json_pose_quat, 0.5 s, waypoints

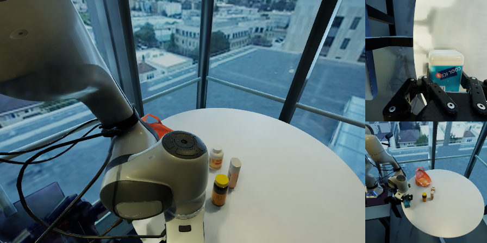R 334 -237 24, 2 1 -100, 100 -1 2, 58. Camera 173 -380 546, 63 55 -55, 66 -75 0
{"arm": {"position": [0.334, -0.237, 0.024], "rotation": [0.002, 0.709, 0.705, 0.009], "gripper": 0.058}}

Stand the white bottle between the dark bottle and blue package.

{"arm": {"position": [0.330, -0.236, 0.013], "rotation": [-0.001, 0.709, 0.705, 0.002], "gripper": 0.088}}
